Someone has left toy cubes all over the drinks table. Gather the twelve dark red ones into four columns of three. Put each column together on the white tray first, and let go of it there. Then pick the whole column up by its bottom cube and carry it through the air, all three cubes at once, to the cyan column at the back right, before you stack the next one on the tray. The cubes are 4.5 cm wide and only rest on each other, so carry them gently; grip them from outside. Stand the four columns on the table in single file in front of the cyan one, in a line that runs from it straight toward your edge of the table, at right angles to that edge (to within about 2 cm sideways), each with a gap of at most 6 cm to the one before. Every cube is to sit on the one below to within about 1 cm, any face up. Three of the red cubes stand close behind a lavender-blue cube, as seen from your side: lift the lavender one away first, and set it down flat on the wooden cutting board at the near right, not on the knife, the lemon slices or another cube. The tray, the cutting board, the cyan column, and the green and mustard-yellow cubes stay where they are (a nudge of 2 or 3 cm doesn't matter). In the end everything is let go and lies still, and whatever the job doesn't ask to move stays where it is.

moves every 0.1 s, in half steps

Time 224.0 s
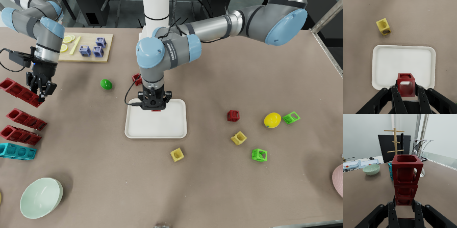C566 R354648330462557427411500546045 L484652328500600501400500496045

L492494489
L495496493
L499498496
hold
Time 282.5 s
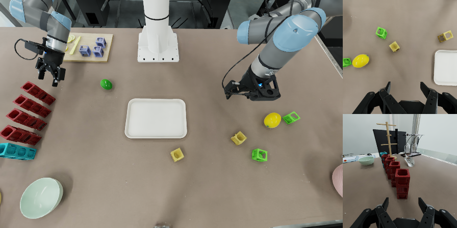C566 R347659358463558427411500546087 L572636330500600500400500495088

hold
hold
hold
hold
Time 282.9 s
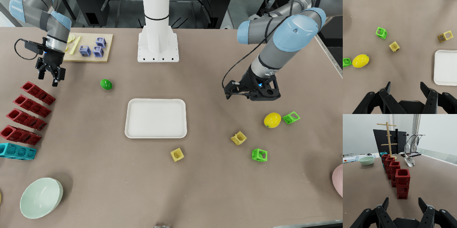C566 R347659358463558427411500546087 L572636330500600500400500495088

hold
hold
hold
hold
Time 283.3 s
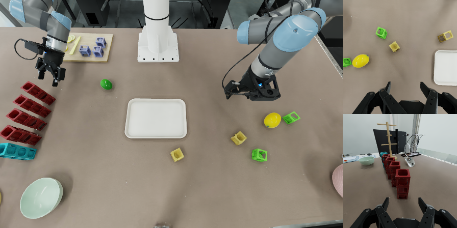C566 R347659358463558427411500546087 L572636330500600500400500495088

hold
hold
hold
hold
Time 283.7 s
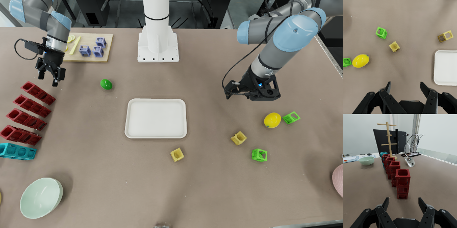C566 R347659358463558427411500546087 L572636330500600500400500495088

done
